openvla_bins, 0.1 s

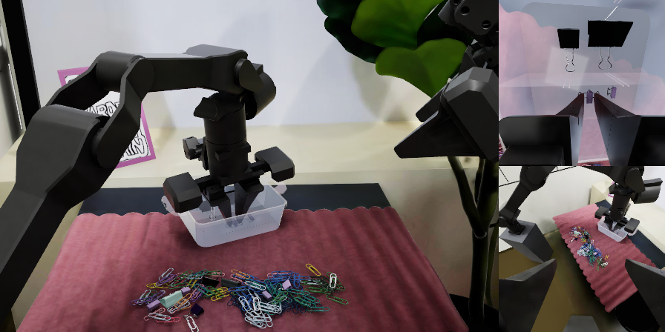R 154 -33 487, -67 44 60, 45 -40 80, 86. L -24 79 823, 6 84 54, 90 -27 33, 12. Camera 462, 0 -89 -45

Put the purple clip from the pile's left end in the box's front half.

128 128 128 128 128 128 255 128 123 125 131 128 127 41
